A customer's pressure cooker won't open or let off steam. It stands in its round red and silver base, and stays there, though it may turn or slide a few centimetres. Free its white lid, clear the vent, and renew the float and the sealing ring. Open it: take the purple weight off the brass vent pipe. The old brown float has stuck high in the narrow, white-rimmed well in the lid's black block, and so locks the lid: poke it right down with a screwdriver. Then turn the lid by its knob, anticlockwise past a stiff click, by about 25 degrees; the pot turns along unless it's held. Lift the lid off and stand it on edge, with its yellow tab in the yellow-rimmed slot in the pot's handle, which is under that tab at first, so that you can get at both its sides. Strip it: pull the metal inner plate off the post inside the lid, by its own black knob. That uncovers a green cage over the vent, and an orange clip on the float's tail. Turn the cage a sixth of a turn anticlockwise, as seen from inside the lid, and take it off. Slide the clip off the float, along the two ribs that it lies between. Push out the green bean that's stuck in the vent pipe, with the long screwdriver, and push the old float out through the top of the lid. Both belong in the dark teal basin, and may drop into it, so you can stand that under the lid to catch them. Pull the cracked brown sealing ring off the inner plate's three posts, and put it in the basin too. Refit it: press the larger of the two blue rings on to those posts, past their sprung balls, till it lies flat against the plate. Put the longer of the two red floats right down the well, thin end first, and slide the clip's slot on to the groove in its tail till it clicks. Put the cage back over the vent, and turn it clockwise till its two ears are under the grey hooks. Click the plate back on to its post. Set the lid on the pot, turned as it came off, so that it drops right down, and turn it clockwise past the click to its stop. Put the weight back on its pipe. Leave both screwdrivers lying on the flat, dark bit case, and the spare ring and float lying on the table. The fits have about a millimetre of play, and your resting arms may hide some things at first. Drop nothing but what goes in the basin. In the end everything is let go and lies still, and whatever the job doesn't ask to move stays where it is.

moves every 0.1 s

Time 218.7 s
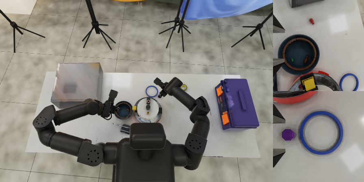C568 R548840384484598513564500577048e589748314 L453796339512594532594500467049e379713286

R498499501
R498498501
R498498501
R498498501
R498499501
R496509501501501500494
R495516502501501500494
R494518500
R496514500
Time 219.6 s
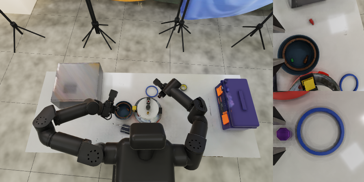C568 R548845384485598514565499576042e586750314 L453796340512594532594500467049e379713286

R496510500
R496508500
R497507501
R497508500500500500500
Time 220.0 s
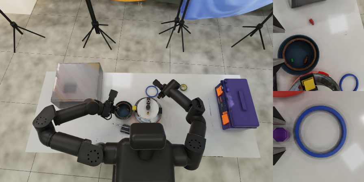C568 R547849385485598514565499576042e584751314 L453796340512594532594500467049e379713286

R497507500
R496507500
R497507501
R498504500500500501460
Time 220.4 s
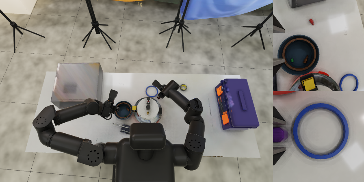C568 R547851385485598514565499576036e582752314 L453796340512594532594500467049e379713286

R498501500500500501460
R498499501500500501470
R498499501500500501473
R498499501500500501473
R498499501500500500473
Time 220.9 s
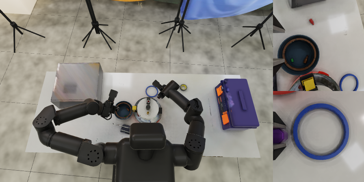C568 R547852384485598514565499576028e582752314 L453796340512594532594500467049e379713286

hold
hold
hold
hold
R500480494500502500490
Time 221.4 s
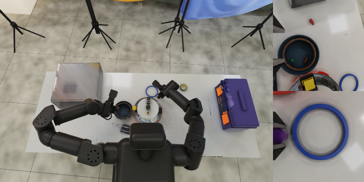C568 R546851384485598513566500575028e583752314 L453796340512594532594500467049e379713286

R502460488500504500490
R504452481500506501490
R504455472500509500490
R502458468500511501490
